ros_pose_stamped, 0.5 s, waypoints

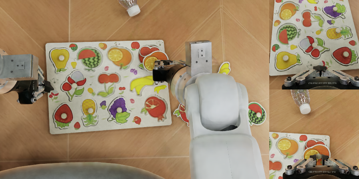R 488 -218 51, 44 6 -89, 11 -99 -1, 12. L 428 35 18, -1 -43 -90, -100 2 0, 0. Camera 300 -4 846, 15 -19 -97, -3 -98 18
right_pose: {position: {x: 0.4878, y: -0.2183, z: 0.0509}, orientation: {x: -0.972, y: -0.054, z: -0.229, w: 0.016}}
right_gripper: {position: 0.0115}
left_pose: {position: {x: 0.4284, y: 0.0345, z: 0.0178}, orientation: {x: 0.682, y: -0.698, z: 0.153, w: 0.156}}
left_gripper: {position: 0.0000}

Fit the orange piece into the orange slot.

right_pose: {position: {x: 0.4973, y: -0.1527, z: 0.0505}, orientation: {x: -0.953, y: 0.218, z: -0.205, w: -0.046}}
right_gripper: {position: 0.0074}
left_pose: {position: {x: 0.4265, y: 0.0373, z: 0.0148}, orientation: {x: 0.683, y: -0.698, z: 0.150, w: 0.155}}
